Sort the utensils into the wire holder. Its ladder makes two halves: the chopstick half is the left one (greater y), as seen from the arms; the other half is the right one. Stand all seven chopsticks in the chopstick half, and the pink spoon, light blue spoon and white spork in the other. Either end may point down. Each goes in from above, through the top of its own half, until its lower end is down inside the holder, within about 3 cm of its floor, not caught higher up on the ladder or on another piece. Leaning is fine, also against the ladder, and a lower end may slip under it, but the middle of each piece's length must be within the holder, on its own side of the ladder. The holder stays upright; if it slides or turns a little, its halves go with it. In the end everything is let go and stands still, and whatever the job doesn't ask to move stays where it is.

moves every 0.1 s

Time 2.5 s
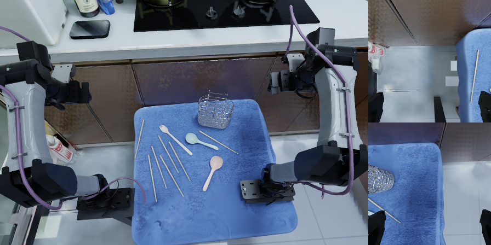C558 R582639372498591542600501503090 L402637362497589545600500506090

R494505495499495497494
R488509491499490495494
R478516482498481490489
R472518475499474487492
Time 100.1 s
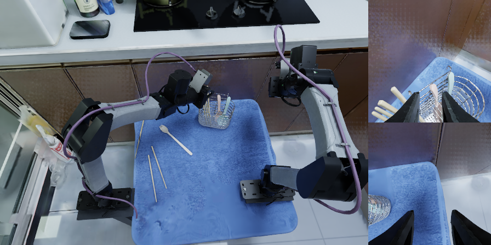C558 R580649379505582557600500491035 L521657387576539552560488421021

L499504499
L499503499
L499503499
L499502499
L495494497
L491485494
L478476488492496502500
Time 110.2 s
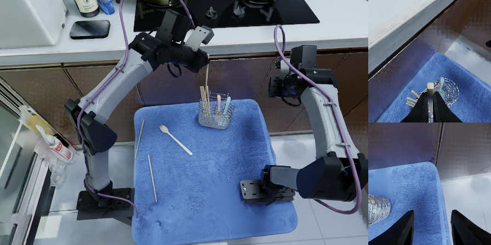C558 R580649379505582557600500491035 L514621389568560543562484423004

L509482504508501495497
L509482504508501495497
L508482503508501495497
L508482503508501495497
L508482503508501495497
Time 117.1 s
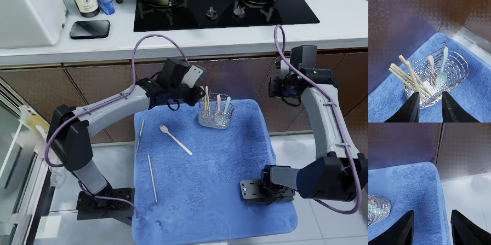C558 R580649379505582557600500491035 L510651378566562543566480428021

L440537460461477514500
L437559460457476516500
L436568459457475517500
L437568456457475517500
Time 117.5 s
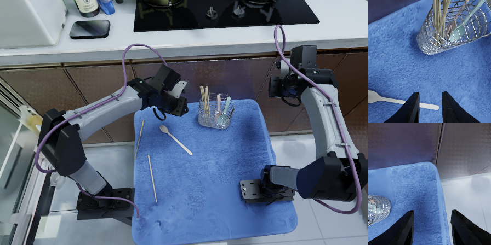C558 R580649379505582557600500491035 L494664368549582529582469451021

L440561455459475516505
L443557454460476514505
L443557452459476515500
L443558450458476515500
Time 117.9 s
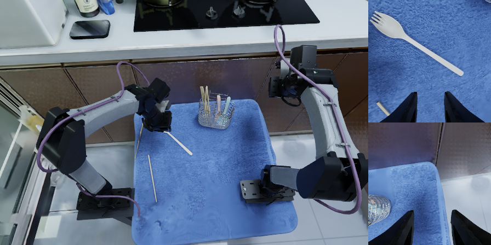C558 R580649379505582557600500491035 L474684354529596500595471489025

L450553452461478515500
L455548453463480514500
L466534461470484511500
L473525468476487508500
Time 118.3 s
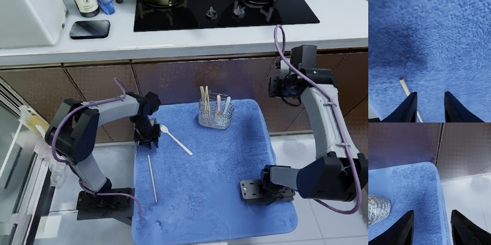C558 R580649379505582557600500491035 L461699344520595474598484515025

L484513477484492505500
L491506483489495503500
L495501487492497502500
L495501488492497502500
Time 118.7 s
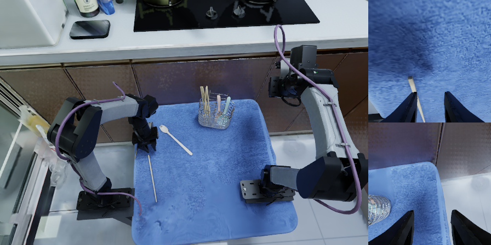C558 R580649379505582557600500491035 L459701342520593470597486520025

L495501488493497503500
L495501488493498503500
L495501488493498503500
L495501488493498503500
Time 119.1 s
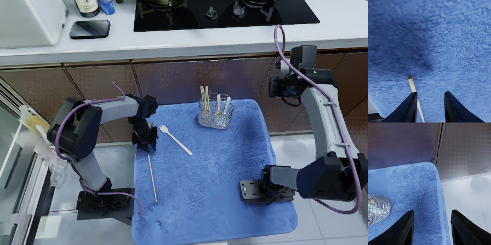C558 R580649379505582557600500491035 L459701342520593470597486520025

L495501488493498503500
L495501488493498503500
L495501488493498503500
L495501488493498503500
L495501489494499502500
L496501490494499502500
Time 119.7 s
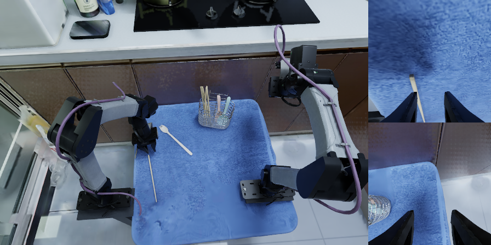C558 R580649379505582557600500491035 L459701341519593468597487521025

L496501490495499502500
L496501491495499502500
L496501491495499502500
L496501491495499502500
L496501491495499502500
L496501491495499502500
L497501492495499501500
L497500494497499501500
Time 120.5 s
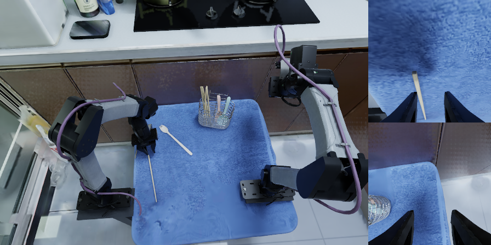C558 R580649379505582557600500491035 L458702339518592465597489522025

L498500497
L499499498
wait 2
L498501498498499501500
L497503496496499502500
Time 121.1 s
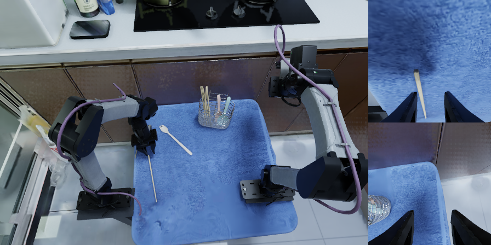C558 R580649379505582557600500491035 L458702338518592464597490523025

L496505495496499503500
L496506494495499504500
L495506494495498504500
L495505494495498504500
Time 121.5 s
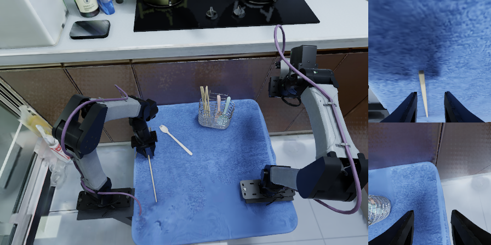C558 R580649379505582557600500491035 L457704337516590460597494524025

L495506495495499504500
L495507495495499503500
L496506496496500503500
L496506497497500503500
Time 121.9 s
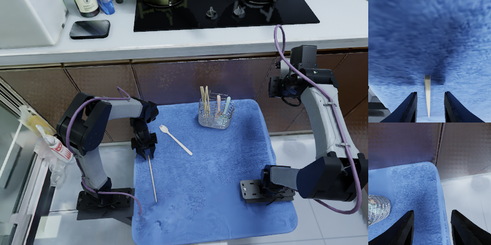C558 R580649379505582557600500491035 L456706335513589456597498525025

L497506496497500503500
L497505496497500502500
L496506496496500503500
L496507495496500503500
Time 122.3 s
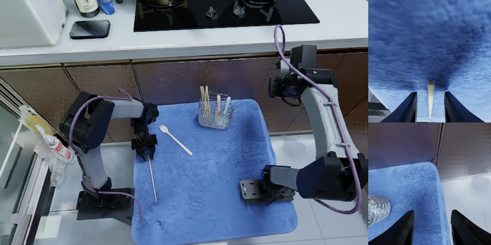C558 R580649379505582557600500491035 L456707334512587453597500525025

L496506496496500503500
L496506496496500503500
L496507496496501503500
L500500500500500500500
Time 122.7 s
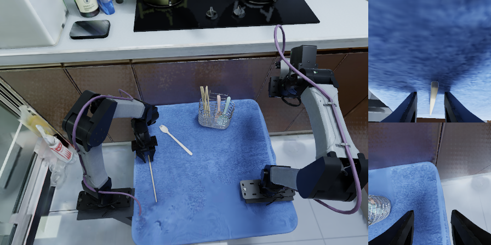C558 R580649379505582557600500491035 L456708332512585449596502526025

L500500500500500500500
hold
L499501502
L499501502501501501475
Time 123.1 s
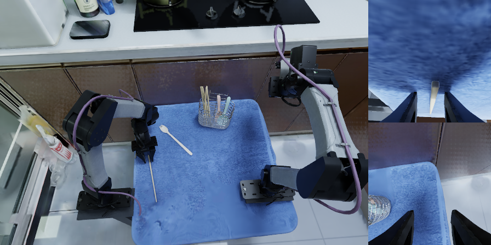C558 R580649379505582557600500491035 L456708332512585449596502526018

L499501502501501501475
L499501502501501501490
L499501502
L499501502
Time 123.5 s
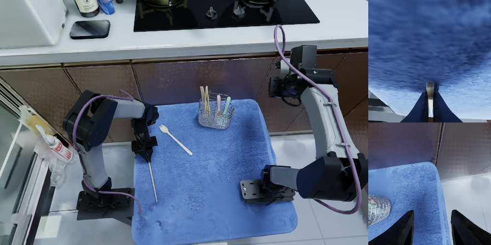C558 R580649379505582557600500491035 L455708332512585448596502526004

L499501502
L499501502
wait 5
L500489502
L500478502502500499497
L509462509508503496497
L517447514513506492497
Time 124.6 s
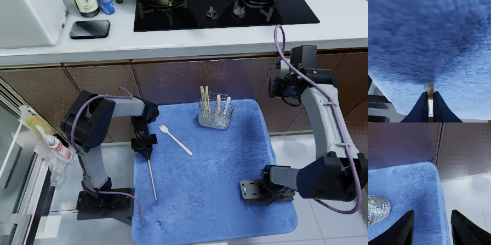C558 R580649379505582557600500491035 L456703335511587452597501525004

L528432524521510487497
L535426527525513485497
L538425529527515484497
L539426530528516484497
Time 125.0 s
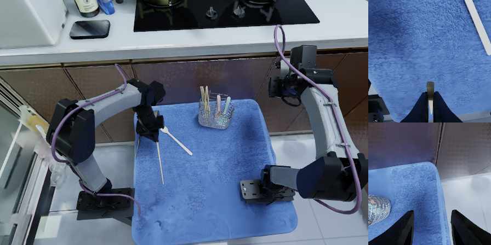C558 R580649379505582557600500491035 L468682347520595477598482510004

L539427531529516483497
L539426531531517483497
L539423531531517483497
L541420532532517482497
